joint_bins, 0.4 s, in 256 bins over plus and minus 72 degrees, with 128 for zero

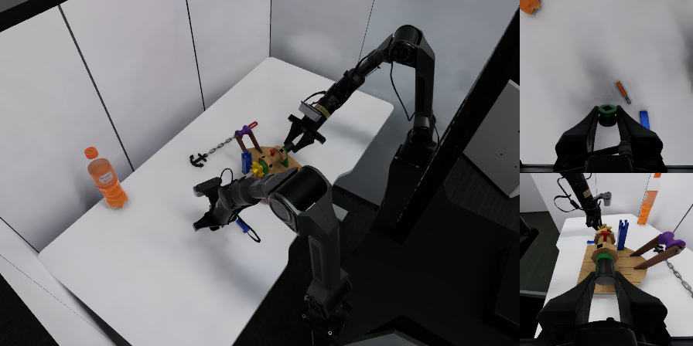R joints 11 110 -45 -83 -55 33, 319 -68 113, 21 88 -43, 97 -24 -1, 30. L joints -11 103 -51 14 19 0, 368 258 45, 36 1 -93, -36 -92 -15, 29. Camera -38 620 937, 36 -51 -78, -82 -57 0

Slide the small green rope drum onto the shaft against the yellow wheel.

128 128 128 128 128 128 39 125 124 141 135 96 169 41
